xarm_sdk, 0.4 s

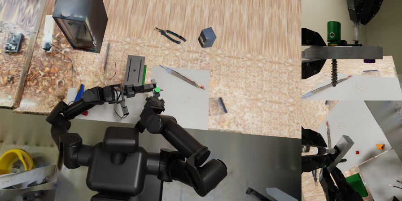R 327 -147 267, 50 -13 -86, 43 90 12, 17. L 417 -111 200, 34 -94 -9, 4 11 -99, 26. Camera -20 -146 1445, 28 3 -96, 13 -99 0
right.set_servo_cartesian([326.7, -146.8, 266.7, 172.3, 30.1, 150.5])
right.set_gripper_position(137)
left.set_servo_cartesian([416.6, -110.6, 199.7, -95.4, 4.4, -160.6])
left.set_gripper_position(214)

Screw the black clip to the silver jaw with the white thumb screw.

right.set_servo_cartesian([326.8, -146.6, 261.1, 172.5, 29.9, 150.5])
right.set_gripper_position(0)
left.set_gripper_position(0)
